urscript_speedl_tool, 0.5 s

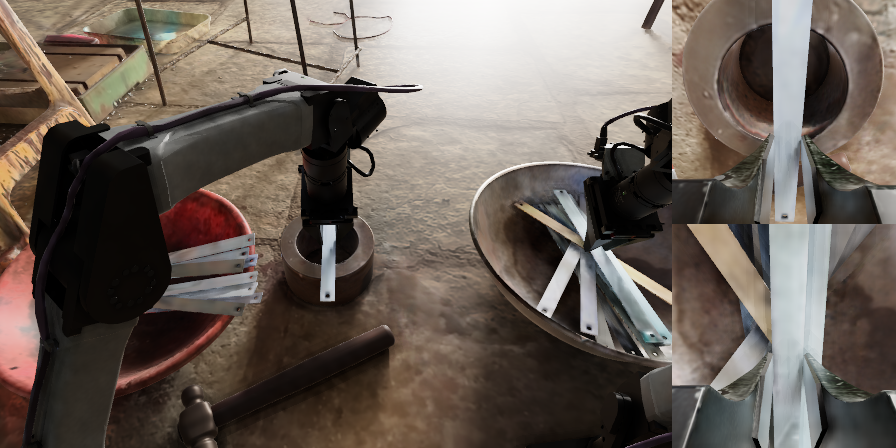R 417 495 429, 1 90 43, 100 0 -2, 23. L -25 459 423, -1 95 31, 100 1 1, 21. Camera 576, -2 72 70, 100 3 0

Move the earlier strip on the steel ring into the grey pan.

speedl(in_tool([0.000, 0.000, 0.002, 0.00, -0.01, 0.00]), a=5) # right
rq_move(141) # right
speedl(in_tool([0.000, 0.000, 0.000, 0.00, 0.00, 0.00]), a=5) # left
rq_move(255) # left
